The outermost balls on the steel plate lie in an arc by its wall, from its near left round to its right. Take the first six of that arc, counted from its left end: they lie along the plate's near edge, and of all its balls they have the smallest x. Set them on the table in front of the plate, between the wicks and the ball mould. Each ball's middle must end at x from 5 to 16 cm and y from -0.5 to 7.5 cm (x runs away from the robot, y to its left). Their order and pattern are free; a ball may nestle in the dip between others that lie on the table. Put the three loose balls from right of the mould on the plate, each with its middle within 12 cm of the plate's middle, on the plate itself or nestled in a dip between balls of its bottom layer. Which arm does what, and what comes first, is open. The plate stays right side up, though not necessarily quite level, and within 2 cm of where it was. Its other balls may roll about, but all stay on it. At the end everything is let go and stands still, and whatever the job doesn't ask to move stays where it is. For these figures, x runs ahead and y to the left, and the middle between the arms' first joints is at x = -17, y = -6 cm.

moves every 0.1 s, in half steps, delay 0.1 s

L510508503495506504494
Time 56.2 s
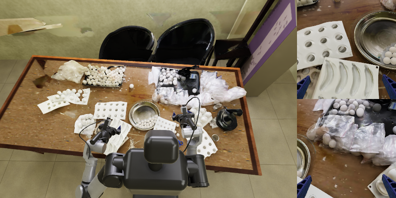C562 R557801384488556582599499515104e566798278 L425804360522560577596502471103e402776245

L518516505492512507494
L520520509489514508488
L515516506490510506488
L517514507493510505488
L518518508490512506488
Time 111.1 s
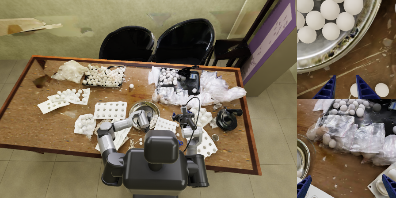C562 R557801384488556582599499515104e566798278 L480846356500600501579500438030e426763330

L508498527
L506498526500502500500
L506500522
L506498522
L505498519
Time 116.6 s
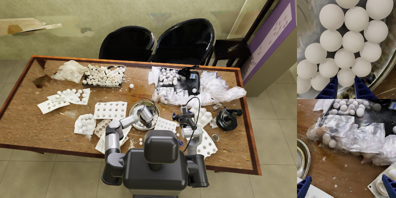C562 R557801384488556582599499515104e566798278 L485854370500600500575500434024e439765333

hold
L497488501
L498476503
L501468507
L503472506
L504478493501498498500
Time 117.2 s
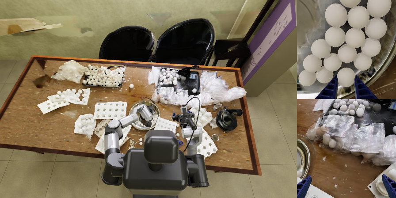C562 R557801384488556582599499515104e566798278 L484850371500600500575500434024e437763333

L505482480501496498500
L503484474
L501482473500496500500
L502482476
L502486480500498500500
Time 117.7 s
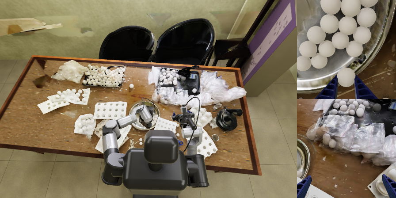C562 R557801384488556582599499515104e566798278 L484846365500600500578500437024e433763333

L501494478500496500500
L501500473
L500502470500498500500
L500502470500496500500
L500502470
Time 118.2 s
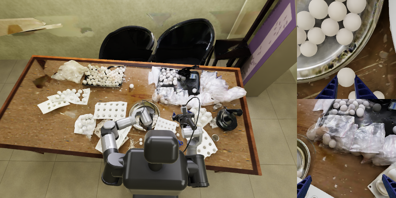C562 R557801384488556582599499515104e566798278 L484846359500600500580500440024e430764331

L499504469500496500500
L500504470
L500504470500496500500
L500504470
L498504471500498500500
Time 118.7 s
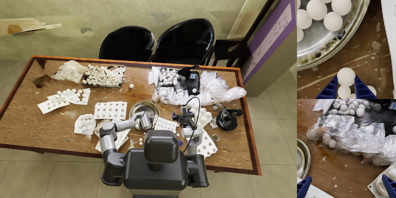C562 R557801384488556582599499515104e566798278 L485847351500600500582500443024e428765330

L499504472500496500500
L500504475
L501504478500498500500
L500502479
L499502481502498501500
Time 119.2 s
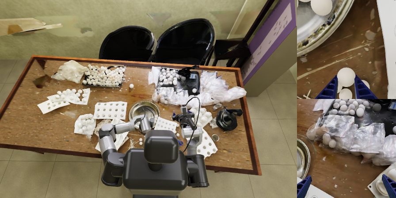C562 R557801384488556582599499515104e566798278 L485848345500600500584500445024e426767328

L500502484
L500506488
L499508493
L501510494
L503510495501498498500
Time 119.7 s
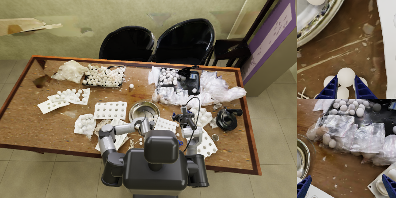C562 R557801384488556582599499515104e566798278 L484850343500600501584501446024e425768327

L501508494
L500508496
L500508496
L500508496
L503508495
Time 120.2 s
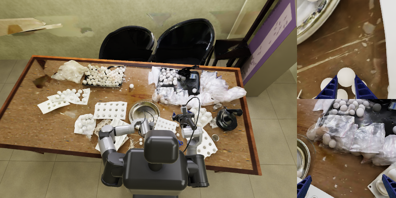C562 R557801384488556582599499515104e566798278 L484852342500600501584500447024e425770326

L503508495
L503508495
L502506497
L502506497
L502506497
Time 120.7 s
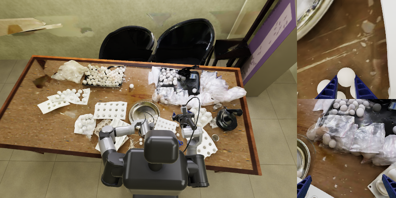C562 R557801384488556582599499515104e566798278 L484854341500600501584500447024e425771325

L502504497500498500514
L501500498500498500506
hold
hold
hold
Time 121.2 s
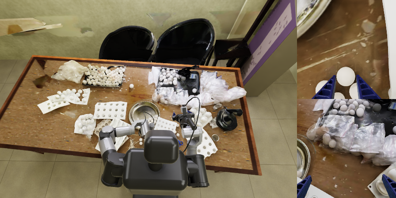C562 R557801384488556582599499515104e566798278 L484855341500600501585500447030e425771325

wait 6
L501488503
L501476503
L503472504
L505476512499500497500
L504480521497498496500
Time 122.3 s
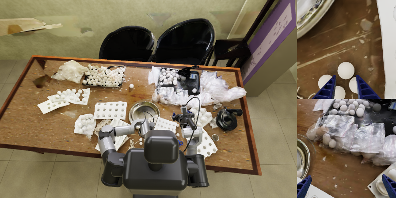C562 R557801384488556582599499515104e566798278 L485850341501600500585499447030e425769326

L503482527497496496500
L505484528497494496500
L507482529498496495500
L504488518
L504496518499496497500
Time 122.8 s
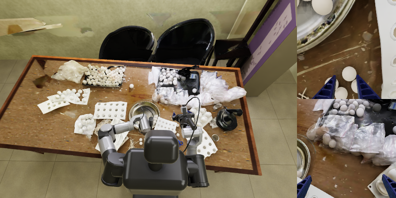C562 R557801384488556582599499515104e566798278 L486846347504600499587496450030e425767328

L507500524
L508498530498496495500
L508498530498496495500
L506500531497496496500
L508498530497496496500
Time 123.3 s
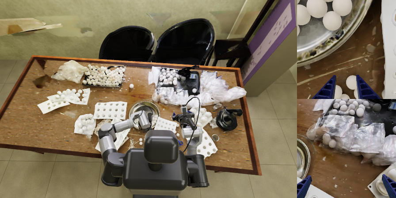C562 R557801384488556582599499515104e566798278 L487846353507600497588492453030e427766329

L507498532498496495500
L508498530498496495500
L508500527497496496500
L508498523499496497500
L506498522499496497500
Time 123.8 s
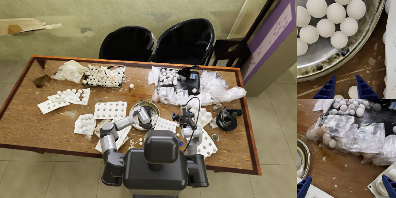C562 R557801384488556582599499515104e566798278 L488846360510599496589489457030e429765330

L507498520498498495500
L507498520
L506498517499498497500
L507498513
L505500512
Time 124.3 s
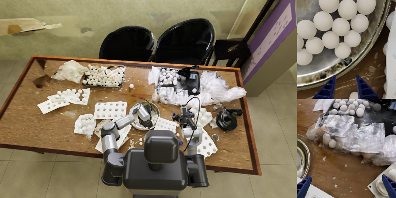C562 R557801384488556582599499515104e566798278 L489846364513599495590486458030e432765331

L506498510499498497500
L506498510
L505498512
L506498510499498497500
L506498510
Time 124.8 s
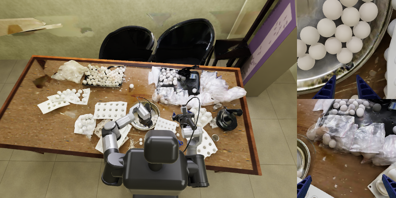C562 R557801384488556582599499515104e566798278 L489846367514599494590485460030e433765332

L505498512
L508498511
L505498512499498497500
L506498510
L505498512
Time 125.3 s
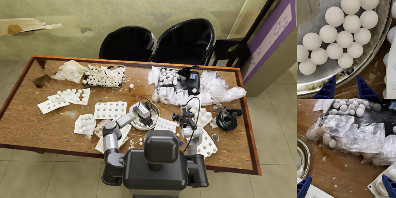C562 R557801384488556582599499515104e566798278 L490846369515599494591484461030e435764332

L506498510
L505498507499500497500
L505498503
L503498502
L503498502
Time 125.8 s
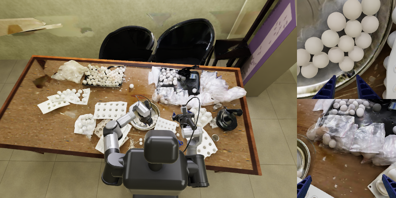C562 R557801384488556582599499515104e566798278 L490846370516599493591483462030e436764333

L503498502
L503498502
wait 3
L500506500
L501514498
L499518497
L497516496
L497514498
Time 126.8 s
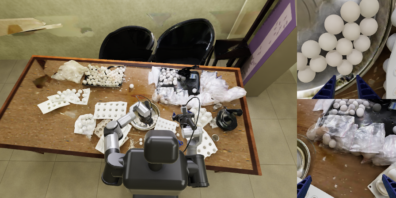C562 R557801384488556582599499515104e566798278 L491848370517598493591482461030e437765332

L497514498
L497514498
L499514497
L499514497
L497512496
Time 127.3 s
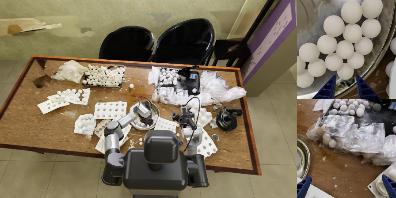C562 R557801384488556582599499515104e566798278 L491851370517598493590482461030e438766332

L497512498
L498512499
L498512499
L497512496
L497514496
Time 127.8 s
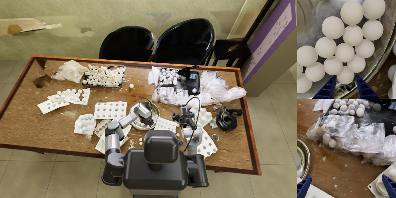C562 R557801384488556582599499515104e566798278 L492853370517598494590482461030e439766332

L497512496
L497508498500500500494
L497506498500500500494
L497504498499500502488
L496502500501500503488
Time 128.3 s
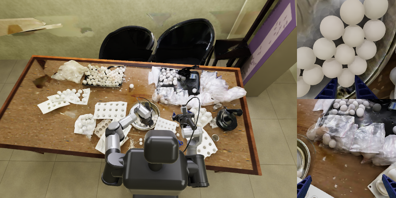C562 R557801384488556582599499515104e566798278 L492854370517598493590482461024e439767331

L497502501502500501488
L497502501500500500494
L498502499500498500494
L498502499499498502494
L498502499499500502504
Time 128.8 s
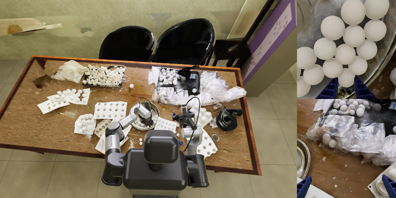C562 R557801384488556582599499515104e566798278 L492854370516598494591482462023e439767331

hold
hold
hold
L497490501
L495478504
L499468506
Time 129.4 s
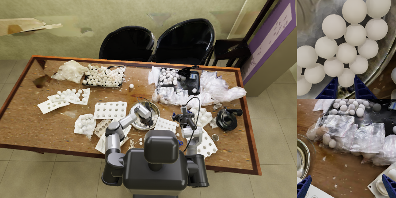C562 R557801384488556582599499515104e566798278 L490852370515599493591483462023e438766332

L504476505
L499480497502500501500
L491478488501498503500
L487478486503498504500
L488480484
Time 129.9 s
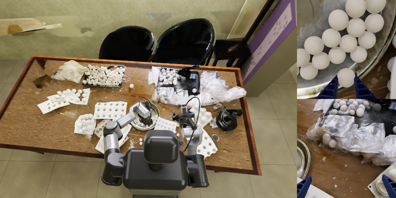C562 R557801384488556582599499515104e566798278 L489848369513599495592485463023e434765332

L489478482503500504500
L486488481502498505500
L488498477503498504500
L485504473503498504500
L487502474502500505500
